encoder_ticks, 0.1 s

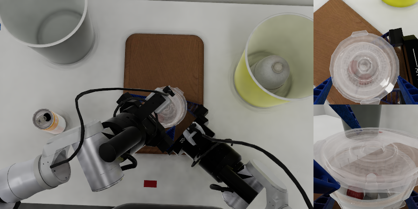R joints -3 -33 43 -87 9 -20 -64, 335 -27 48, 65 74 -17, 76 -66 0, 90. L joints -27 32 -47 -127 21 77 67, 322 -13 118, 43 -45 -78, -72 -70 1, 98. Camera 184 -10 1034, 17 0 -99, 3 -100 0
2011,1671,2541,1063,2145,1821,1316,90,1741,2413,1515,598,2287,2919,2805,98

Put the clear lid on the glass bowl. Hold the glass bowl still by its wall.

2011,1671,2541,1063,2145,1821,1316,83,1753,2421,1514,611,2284,2897,2813,90
